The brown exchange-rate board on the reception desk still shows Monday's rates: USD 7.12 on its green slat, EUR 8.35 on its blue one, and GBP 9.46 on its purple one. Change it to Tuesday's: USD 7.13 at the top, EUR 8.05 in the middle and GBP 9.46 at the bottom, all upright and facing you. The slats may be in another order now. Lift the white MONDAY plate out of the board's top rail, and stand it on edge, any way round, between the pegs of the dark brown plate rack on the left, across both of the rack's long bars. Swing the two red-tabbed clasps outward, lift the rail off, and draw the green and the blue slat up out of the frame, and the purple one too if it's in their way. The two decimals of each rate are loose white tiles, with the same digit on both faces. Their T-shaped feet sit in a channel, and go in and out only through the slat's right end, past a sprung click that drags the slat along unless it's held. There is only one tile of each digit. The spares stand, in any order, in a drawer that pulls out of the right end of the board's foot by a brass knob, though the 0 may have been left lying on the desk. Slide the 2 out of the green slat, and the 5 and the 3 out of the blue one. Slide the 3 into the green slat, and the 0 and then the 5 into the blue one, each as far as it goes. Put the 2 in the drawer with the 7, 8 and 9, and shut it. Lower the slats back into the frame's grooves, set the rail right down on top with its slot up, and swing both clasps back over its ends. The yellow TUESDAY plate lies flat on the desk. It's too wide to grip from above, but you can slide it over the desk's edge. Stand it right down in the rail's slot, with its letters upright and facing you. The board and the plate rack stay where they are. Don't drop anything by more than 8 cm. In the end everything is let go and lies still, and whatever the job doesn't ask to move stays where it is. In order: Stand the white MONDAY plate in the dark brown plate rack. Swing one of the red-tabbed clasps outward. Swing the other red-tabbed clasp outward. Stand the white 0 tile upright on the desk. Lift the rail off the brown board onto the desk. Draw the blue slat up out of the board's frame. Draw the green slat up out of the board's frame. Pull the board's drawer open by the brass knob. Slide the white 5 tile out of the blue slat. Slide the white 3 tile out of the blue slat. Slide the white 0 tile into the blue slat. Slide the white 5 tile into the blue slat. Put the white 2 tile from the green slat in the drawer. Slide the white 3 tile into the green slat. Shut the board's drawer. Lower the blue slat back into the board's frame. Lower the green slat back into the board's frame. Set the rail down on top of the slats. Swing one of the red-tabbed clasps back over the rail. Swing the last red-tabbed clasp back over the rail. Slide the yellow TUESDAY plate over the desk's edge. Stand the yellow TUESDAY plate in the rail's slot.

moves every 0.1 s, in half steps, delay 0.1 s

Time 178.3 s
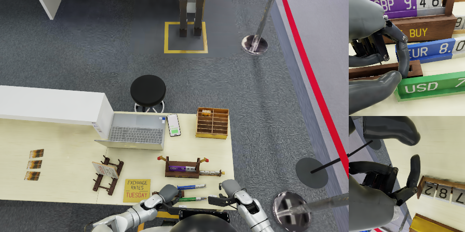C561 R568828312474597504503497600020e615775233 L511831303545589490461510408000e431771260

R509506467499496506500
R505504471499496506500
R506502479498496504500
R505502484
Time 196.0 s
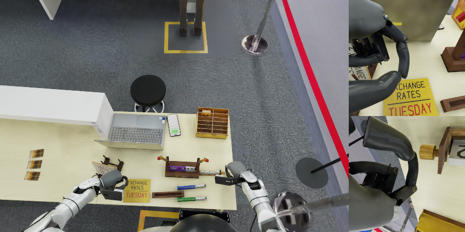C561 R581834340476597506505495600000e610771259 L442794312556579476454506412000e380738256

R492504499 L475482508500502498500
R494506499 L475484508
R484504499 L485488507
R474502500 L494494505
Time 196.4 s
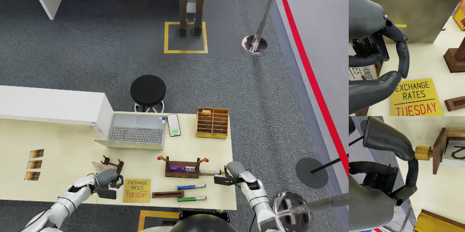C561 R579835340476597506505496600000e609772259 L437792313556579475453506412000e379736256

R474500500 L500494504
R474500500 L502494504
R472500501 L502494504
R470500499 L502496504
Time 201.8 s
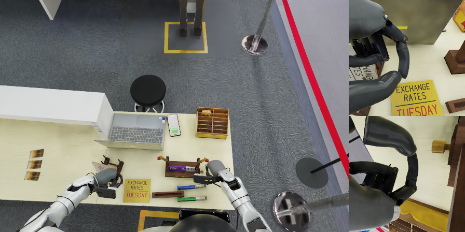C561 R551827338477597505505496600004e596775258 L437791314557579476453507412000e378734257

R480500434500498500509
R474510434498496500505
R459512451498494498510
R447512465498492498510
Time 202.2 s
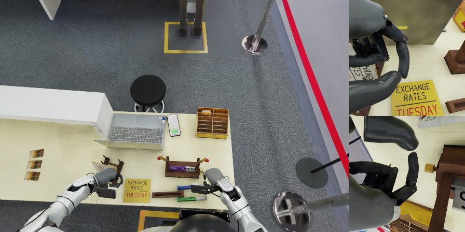C561 R546825326476597505502496600012e598778249 L437791314557579476453507412000e378734257

R441508473498492498506
R450510482498494498511
R457508492498494500510
R468506497500494500506
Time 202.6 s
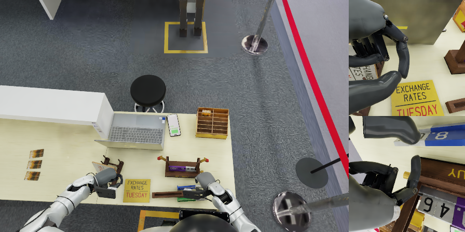C561 R535827321477597502497497600024e593779248 L437791314557579476453507412000e378734257

R474502498
R480504498500498498500
R484502499
R488502501500498498500
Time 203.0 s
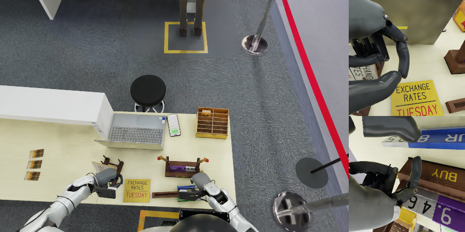C561 R529828320477597502494497600026e589779249 L437791314557579476453507412000e378734257

R488502501
R490502501
R490502499500498500500
R492504499
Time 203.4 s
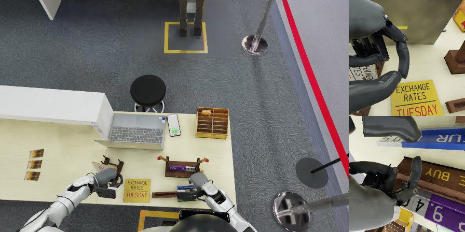C561 R527828320478597501493497600026e588779250 L437791314557579476453507412000e378734257

R494502501
hold
hold
hold
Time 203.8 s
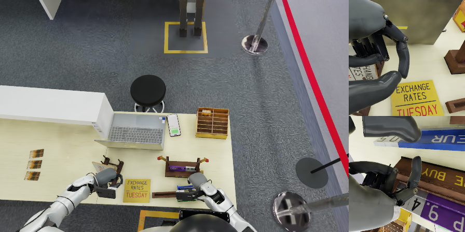C561 R526828320477597501492497600026e587779250 L437791314557579476453507412000e378734257

hold
R500516500500500498496
R500530500
R498532498
R500528500
R498516500498500500491
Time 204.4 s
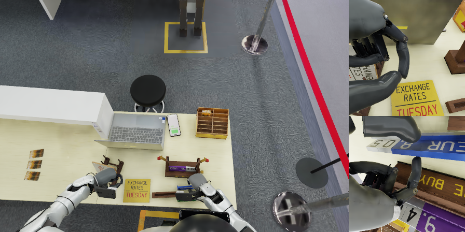C561 R526834320478598501492497600026e586779251 L437791314557579476453507412000e378734257

R498506500498500500491
R498500500500500502491
R500500500500500500494
R500502500500500500490
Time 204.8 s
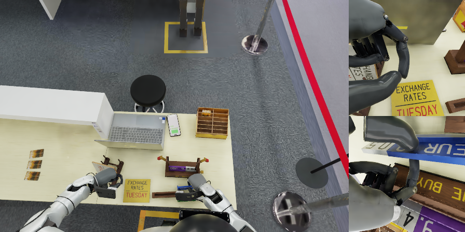C561 R525835320478598501492497600012e585779252 L437791314557579476453507412000e378734257

R500502500500500500493
R500480500
R500460498
R500436502
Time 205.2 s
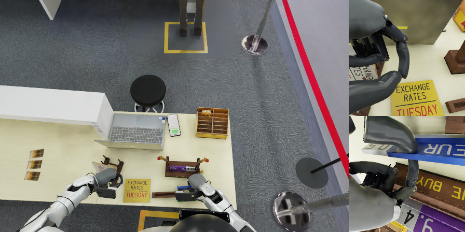C561 R525834320479598500492498600007e585779251 L437791314557579476453507412000e378734257

R500424502
R500450504
R500484502
hold
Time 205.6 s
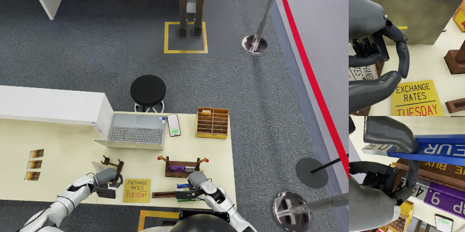C561 R525821320478598501491497600007e587779250 L437791314557579476453507412000e378734257

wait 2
R493460511496502500496
R484420520494506501496
R473396531496506504496
R472400529494506503496
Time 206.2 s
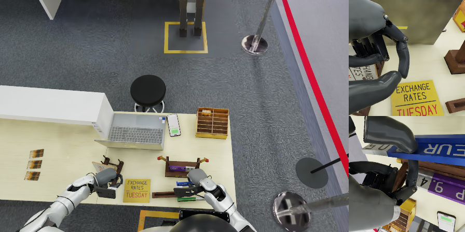C561 R524814321479598498494501600007e585779252 L437791314557579476453507412000e378734257

R473406537494506503496
R470410543494506505496
R471422557494508503496
R470430565494508503496
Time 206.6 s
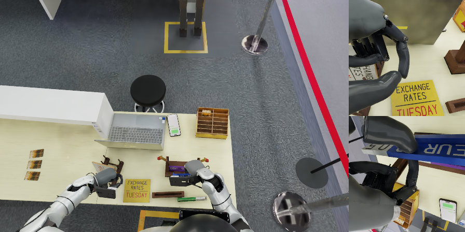C561 R519795329478597492499508600007e573773261 L437791314557579476453507412000e378734257

R476446564494506503496
R479462556496504500496
R486474547496504500496
R488476539
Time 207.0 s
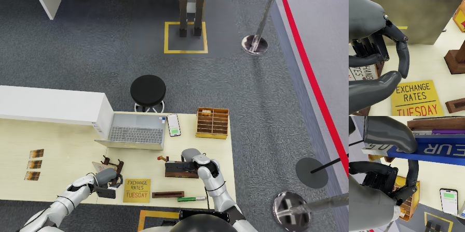C561 R515786341477597488503513599007e565765272 L437791314557579476453507412000e378734257

R492484523498502500496
R493498517
R493508517
R497508516
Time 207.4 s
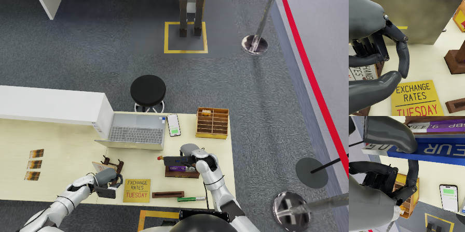C561 R513784346477596487504514599007e563761277 L437791314557579476453507412000e378734257

R499508514498500500496
R499506512
R497504512
R497502510
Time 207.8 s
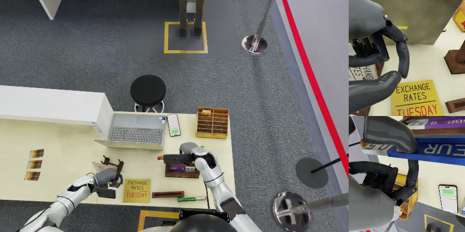C561 R513786349476596486505515599007e564759279 L437791314557579476453507412000e378734257

R499504510
R499504510500502500496
R499502506
hold
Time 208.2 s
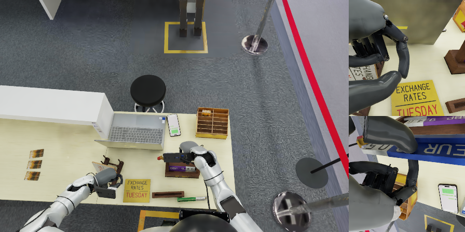C561 R512787350476596486505516599007e564757280 L437791314557579476453507412000e378734257

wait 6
R500502500
R500502500500500498496
R500506500
R500508498
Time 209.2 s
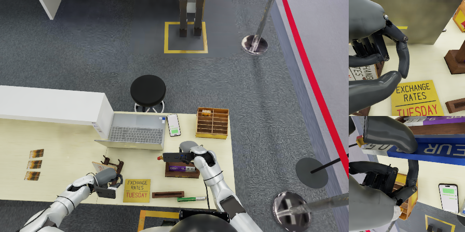C561 R512787351477596486506516599007e563757281 L437791314557579476453507412000e378734257

R500508498
R502510498
R502512496
R502514496
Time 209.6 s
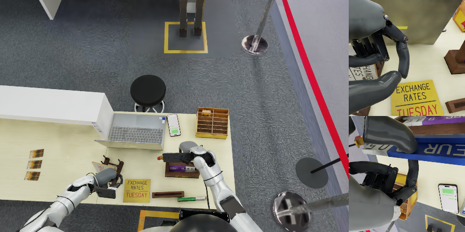C561 R512788351477596486506515599007e563757280 L437791314557579476453507412000e378734257

R500512498
R502512498
R502512496e514504503
R502512496e514504503
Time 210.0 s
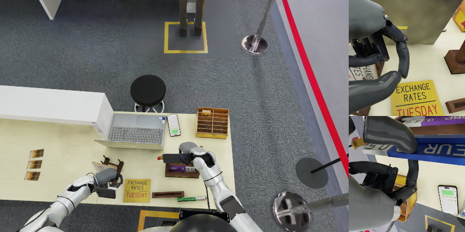C561 R512790350476596486506515599007e564758280 L437791314557579476453507412000e378734257

R504512500
R502512498
R502506498
R502504498
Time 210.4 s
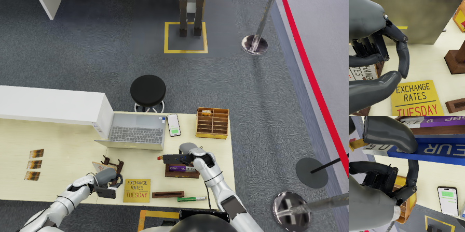C561 R512792350477596486506515599007e565758280 L437791314557579476453507412000e378734257

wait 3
R500510498
R500516496
R499522494
R499526494
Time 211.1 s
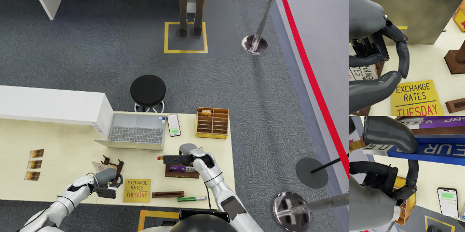C561 R512793350477596486506515599007e566759280 L437791314557579476453507412000e378734257

R499530494
R501532494
R501532494
R501532494
